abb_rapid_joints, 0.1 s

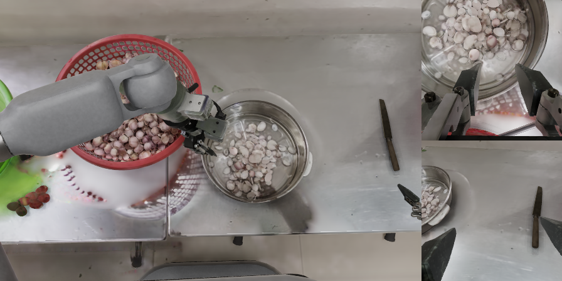R joints -109 65 86 113 22 -25 -60, 294 -456 211, 75 31 -59, 37 -93 -3, 88. L joints -15 -55 64 -98 -25 29 55, 392 -19 160, -13 -42 -90, -93 36 -4, 36. Camera 114 1 1040, 32 -1 -95, -2 -100 0
T_ROB_R: MoveAbsJ [-108.6,65.1,86.2,113.1,22.0,-24.9,-59.8], vmax, fine, tool0;
T_ROB_R: g_MoveTo 88.2;
T_ROB_L: MoveAbsJ [-14.7,-55.5,63.6,-98.0,-24.8,28.6,55.4], vmax, fine, tool0;
T_ROB_L: g_MoveTo 36.0;

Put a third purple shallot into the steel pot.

Stop;
